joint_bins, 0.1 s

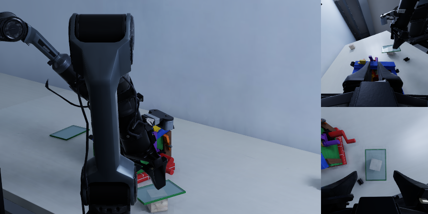R joints 42 76 -30 -23 42 74, 200 -216 89, 30 -10 -95, -32 -95 0, 99. L joints -24 125 -71 87 -63 -26, 329 -60 134, -5 -94 -33, -94 16 -30, 22. Camera -577 -894 577, 73 61 -31, 64 -77 0

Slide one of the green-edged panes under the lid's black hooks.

128 128 128 128 128 129 255 128 128 128 128 128 128 56
